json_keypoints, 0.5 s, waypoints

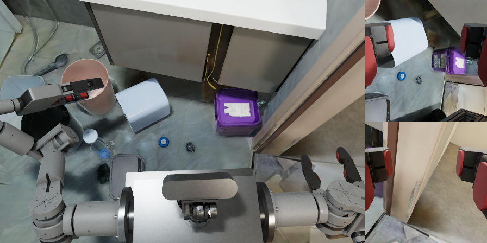R 189 -499 517, 94 1 -35, 11 -96 27, 106. L 527 395 484, 47 -64 -61, -4 -70 71, 106. Camera -31 42 1570, 34 -2 -94, -4 -100 0
{"right": {"points": [77.0, -500.5, 558.9, 182.1, -438.9, 499.6, 196.4, -559.4, 533.5]}, "left": {"points": [470.6, 472.3, 556.8, 524.7, 351.2, 528.9, 529.2, 439.5, 439.1]}}

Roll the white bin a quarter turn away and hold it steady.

{"right": {"points": [75.8, -499.5, 558.1, 180.8, -437.8, 498.7, 195.2, -558.3, 532.6]}, "left": {"points": [458.6, 503.1, 498.9, 535.0, 391.8, 511.3, 537.9, 452.8, 401.1]}}
